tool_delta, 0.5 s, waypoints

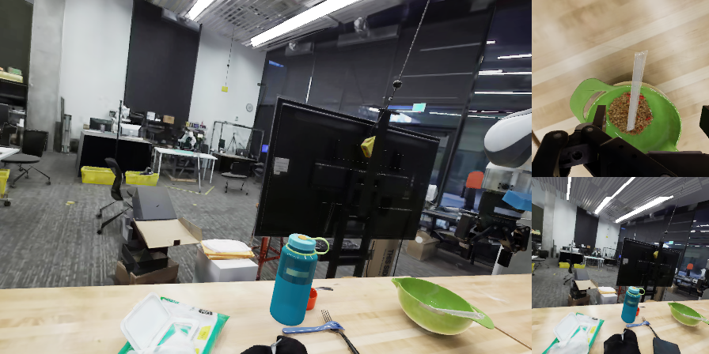R 554 172 576, 0 100 0, -100 0 2, 88. Camera 419, 2 12 99, 98 -19 0

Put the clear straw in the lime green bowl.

done
